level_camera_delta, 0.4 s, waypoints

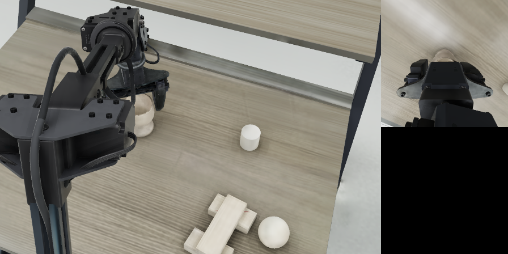R -80 537 452, 1 100 1, 97 -1 26, 56. Camera 593, 0 80 61, 100 0 0

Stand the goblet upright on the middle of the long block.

R502507498500501500501
